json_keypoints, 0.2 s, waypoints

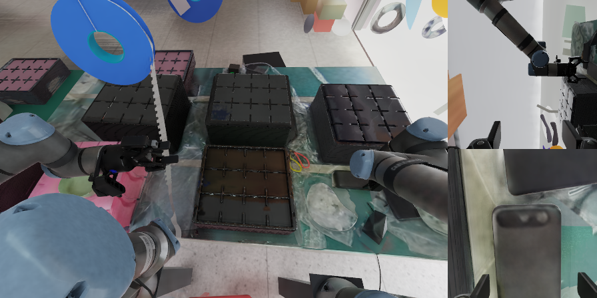R 422 -488 50, 0 0 -100, -100 3 0, 87. L 312 174 360, 14 -99 6, 1 -6 -100, 65. Camera 76 -1 764, 53 9 -84, 8 -100 -5
{"right": {"points": [421.2, -487.9, 170.0, 475.2, -489.7, 50.2, 368.2, -486.1, 49.8]}, "left": {"points": [295.2, 293.0, 353.4, 312.8, 172.1, 317.5, 312.0, 176.8, 402.8]}}

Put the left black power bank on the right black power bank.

{"right": {"points": [427.0, -486.5, 162.7, 481.2, -488.4, 43.0, 373.7, -484.8, 42.5]}, "left": {"points": [295.3, 293.2, 353.6, 312.9, 172.2, 317.5, 312.1, 177.0, 403.1]}}
